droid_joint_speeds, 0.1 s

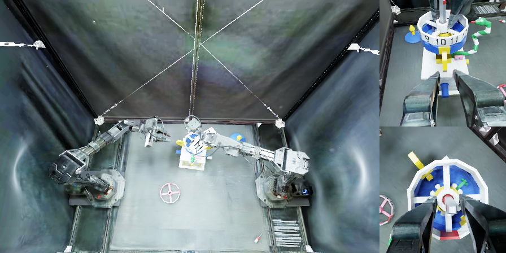R joints -18 8 -8 -14 64 32, 190 -15 252, 35 34 -87, 70 -71 0, 29. L joints 58 -10 34 -77 58 104, 210 122 249, -12 -92 -38, -99 13 2, 17. Camera -230 48 1236, 46 -3 -89, 0 -100 3

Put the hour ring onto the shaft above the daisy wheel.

[0.01, 0.00, 0.05, -0.01, -0.05, 0.02, 0.75, 0.00, 0.00, 0.00, 0.00, 0.00, 0.00, 0.74]
